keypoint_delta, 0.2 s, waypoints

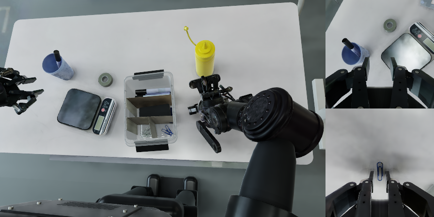R 20 837 232, -5 94 34, -97 2 -22, 23. L -487 614 248, 25 86 45, 50 29 -82, 38. Camera 851, -16 95 25, 99 16 0

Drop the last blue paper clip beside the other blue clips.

R500501498477501495522500506 L500500500503501496498498504
